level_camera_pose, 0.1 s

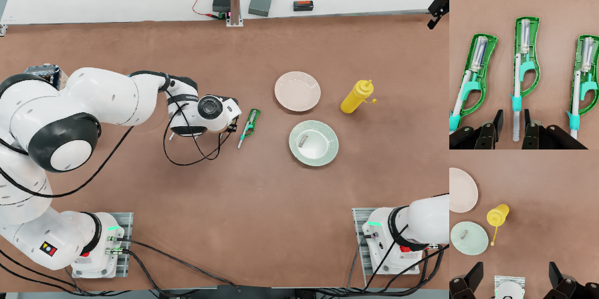R 604 610 569, 1 98 -19, 100 1 8, 88. L -38 1011 435, 5 97 23, 98 0 -19, 32. Camera 1050, -2 95 32, 100 2 0
R651652392501598481600501508088 L491753359505597523598500481032

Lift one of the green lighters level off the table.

L492756360505597523598500480032
